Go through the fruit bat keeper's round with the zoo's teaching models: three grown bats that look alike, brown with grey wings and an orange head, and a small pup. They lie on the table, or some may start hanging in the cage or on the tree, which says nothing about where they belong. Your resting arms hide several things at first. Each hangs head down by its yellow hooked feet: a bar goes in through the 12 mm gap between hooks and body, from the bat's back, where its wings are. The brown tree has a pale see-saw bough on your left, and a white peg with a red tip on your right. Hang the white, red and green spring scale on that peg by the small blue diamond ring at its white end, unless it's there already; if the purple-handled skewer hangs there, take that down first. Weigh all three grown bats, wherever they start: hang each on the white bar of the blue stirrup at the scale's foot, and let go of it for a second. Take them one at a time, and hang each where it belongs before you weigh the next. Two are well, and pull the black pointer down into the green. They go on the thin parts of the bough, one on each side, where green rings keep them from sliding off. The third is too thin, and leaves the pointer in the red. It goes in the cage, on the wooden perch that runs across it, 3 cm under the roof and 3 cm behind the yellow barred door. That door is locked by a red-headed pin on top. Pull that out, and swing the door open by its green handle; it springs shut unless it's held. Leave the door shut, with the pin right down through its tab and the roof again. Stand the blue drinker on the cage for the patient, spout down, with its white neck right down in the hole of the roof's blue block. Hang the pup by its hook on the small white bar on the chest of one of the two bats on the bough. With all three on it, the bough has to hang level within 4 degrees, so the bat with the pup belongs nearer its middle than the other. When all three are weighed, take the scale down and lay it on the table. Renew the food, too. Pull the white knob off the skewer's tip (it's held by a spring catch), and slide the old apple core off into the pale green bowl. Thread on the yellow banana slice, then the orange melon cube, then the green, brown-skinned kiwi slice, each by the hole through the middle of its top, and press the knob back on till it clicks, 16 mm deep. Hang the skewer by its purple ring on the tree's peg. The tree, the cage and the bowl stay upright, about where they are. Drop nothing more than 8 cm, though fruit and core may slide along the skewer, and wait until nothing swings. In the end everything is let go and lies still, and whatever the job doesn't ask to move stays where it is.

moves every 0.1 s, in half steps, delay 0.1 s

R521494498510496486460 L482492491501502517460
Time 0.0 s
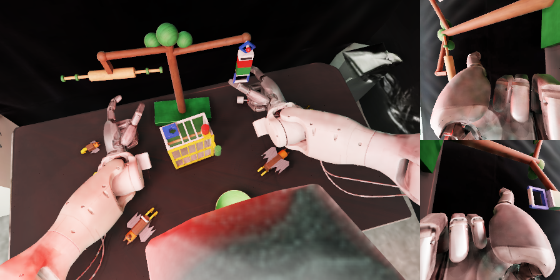C569 R519664363407503536468447422095e608614279 L445667343556495583428548551096e416624224

R541488495520492472460 L464484479503506532460
R576476497534488453477 L433472464507508556475
R600468493546484440495 L416462451508510575493
R616462495549484437500 L401458445509508579500
